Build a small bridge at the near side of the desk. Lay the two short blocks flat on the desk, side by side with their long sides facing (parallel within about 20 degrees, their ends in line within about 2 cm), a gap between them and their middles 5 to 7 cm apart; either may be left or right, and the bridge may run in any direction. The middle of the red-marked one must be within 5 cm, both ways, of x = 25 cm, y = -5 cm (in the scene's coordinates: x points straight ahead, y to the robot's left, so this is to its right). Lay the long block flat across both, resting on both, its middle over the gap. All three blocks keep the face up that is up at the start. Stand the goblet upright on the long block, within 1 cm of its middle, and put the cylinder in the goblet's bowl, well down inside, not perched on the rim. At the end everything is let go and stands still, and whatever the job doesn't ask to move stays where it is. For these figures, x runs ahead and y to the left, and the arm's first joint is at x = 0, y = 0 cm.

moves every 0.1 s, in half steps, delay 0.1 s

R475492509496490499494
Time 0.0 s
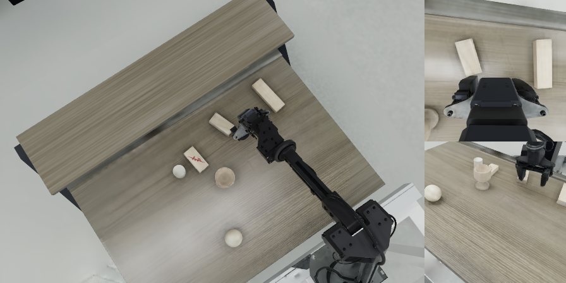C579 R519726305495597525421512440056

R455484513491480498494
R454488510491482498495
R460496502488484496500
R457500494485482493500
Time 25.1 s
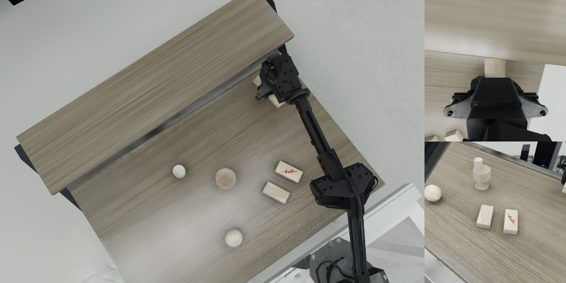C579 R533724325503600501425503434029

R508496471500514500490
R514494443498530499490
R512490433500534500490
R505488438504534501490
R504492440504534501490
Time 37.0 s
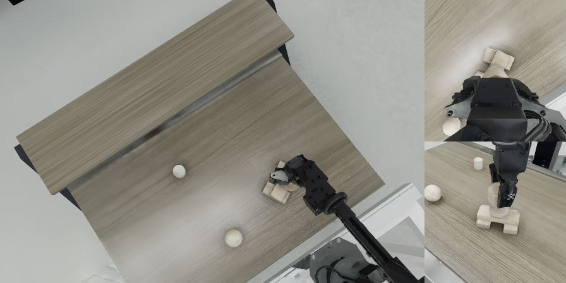C579 R542716270503600499401503511047

hold
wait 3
R500506500
R498512499
R498516499
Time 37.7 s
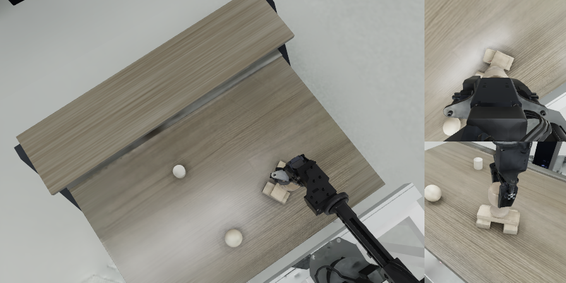C579 R542715271503600500401503512047

R501518498497500500500
R501516498
R498512499497500500514
R498508499497500500509
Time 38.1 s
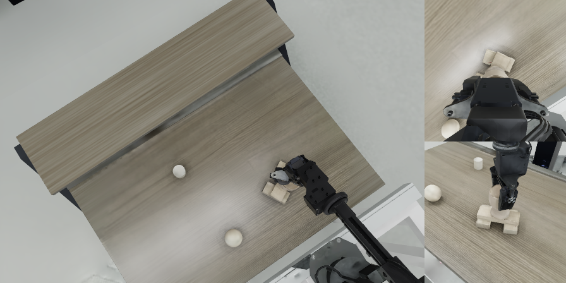C579 R542717271502600500401502511048

R498506499497500500507
R498504499
hold
hold
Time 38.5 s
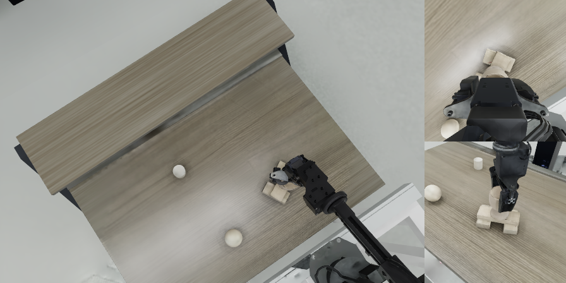C579 R542718271502600500401502511054

hold
hold
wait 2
R496468505504500501500
R493436509506500505500
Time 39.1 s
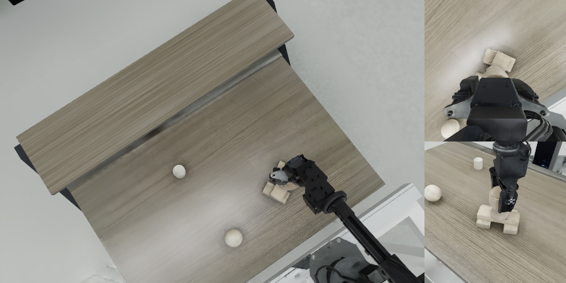C579 R542718270502600499401502511054

R469438511503500502496
R443450508
R448470502
R440494499497496498500
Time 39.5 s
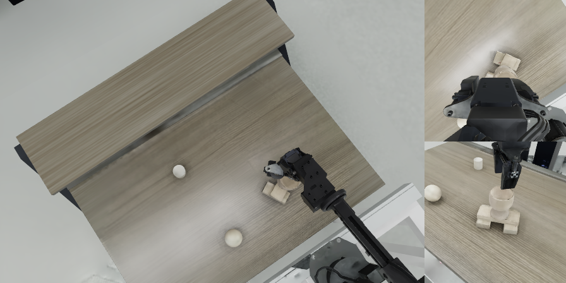C579 R536708273500600502401500512052

R432506500495498496500
R423512501497496495500
R423512498
R423512498
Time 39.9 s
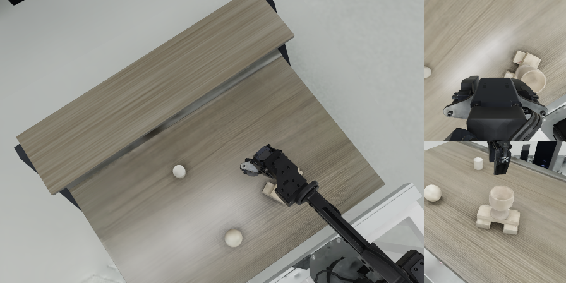C579 R523709274500600500401500512052

R424512499
R426514500
R424516499
R428516497
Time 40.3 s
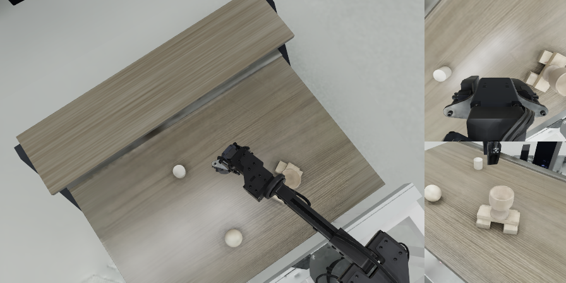C579 R509711276500600500401500512052

R426518498
R426522498
R428524497
R435522495
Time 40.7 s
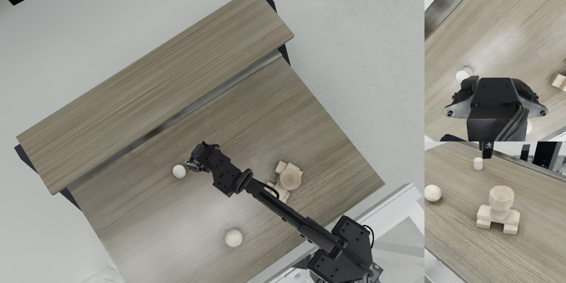C579 R495715277500600500401500512052

R447520494
R457516494
R464512494
R471508495
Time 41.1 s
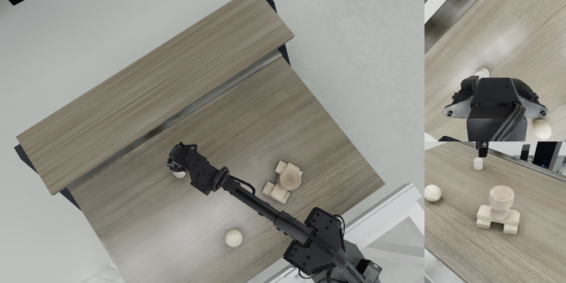C579 R485718277501600499401501511052

R479510494
R485510493
R486508492
R487506494
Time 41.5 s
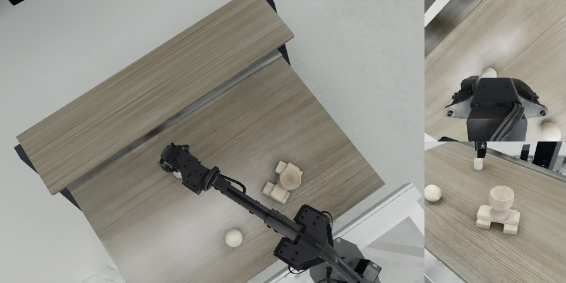C579 R481721278501600499401501511052

R485508493
R486508492
R491504493
R495500493
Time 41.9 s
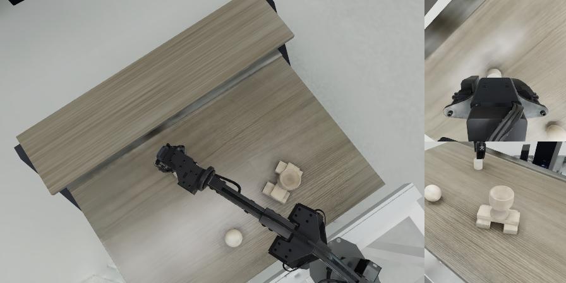C579 R479723277501600499401501511052

R498496493
R498496493
R498496493
R498496493
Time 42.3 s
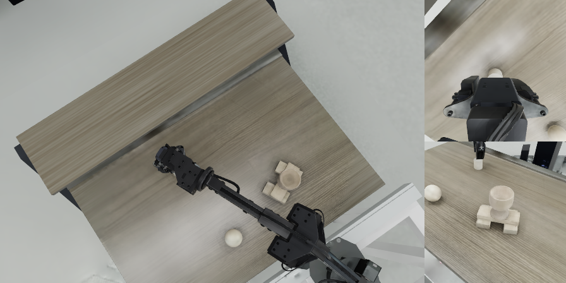C579 R479723277501600499401501511052

R498496496
hold
hold
hold
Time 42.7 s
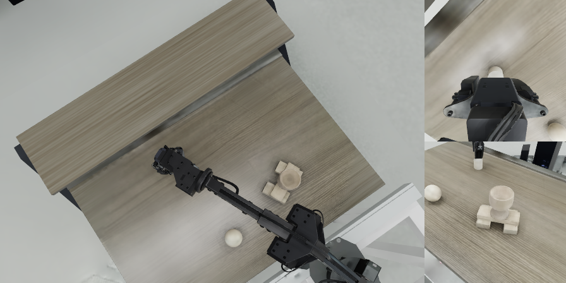C579 R479722276501600499401501511052

hold
R501514498
R504524501500500497500
R504526501
R503526500
R503522500501500498500
R502518501
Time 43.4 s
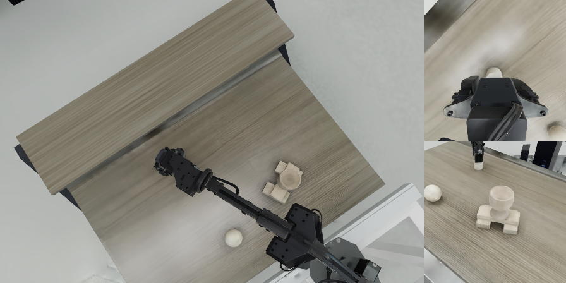C579 R479726276503600498401503511052

R502514501
R499514504
R496516505503500502500
R495516503
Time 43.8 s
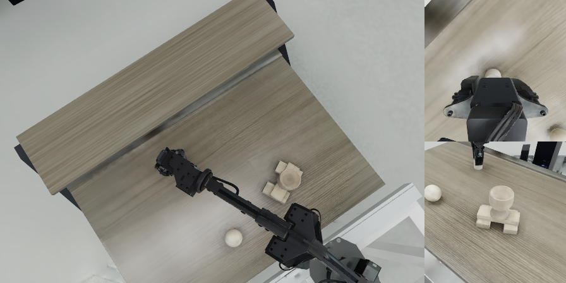C579 R479728276503600498401504511052

R498508503503500502467
R499504502502500501467
R500504500502498501479
R502504501502498501490
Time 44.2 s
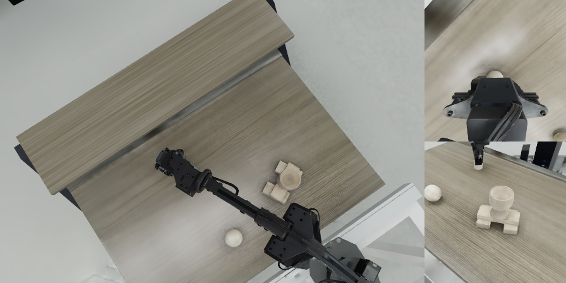C579 R479729277503600499401503511029

R499502502502500501490
R500502500500500500491
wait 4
R502466501500504503490
R503430505501508506490
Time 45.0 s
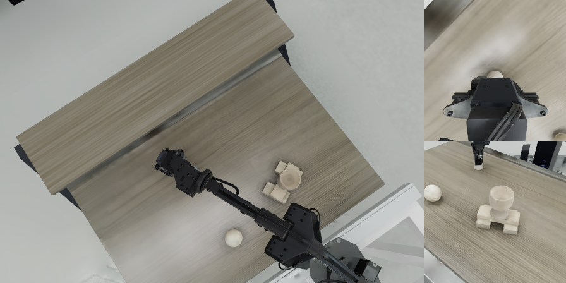C579 R479729277502600499401502511028

R540416498500514503490
R573410491499520502490
R584428490499520502490
R580446499500520503490
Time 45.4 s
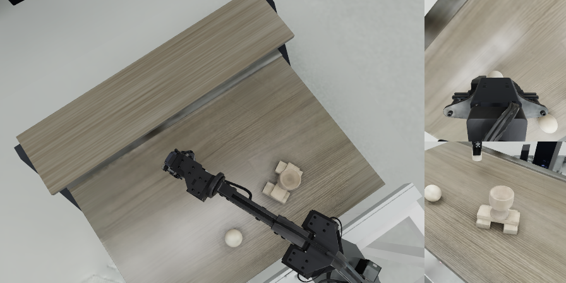C579 R487717274502600499402503518028

R572458498500518503490
R572462498500518503490
R575466498500518503490
R571468500500518503490
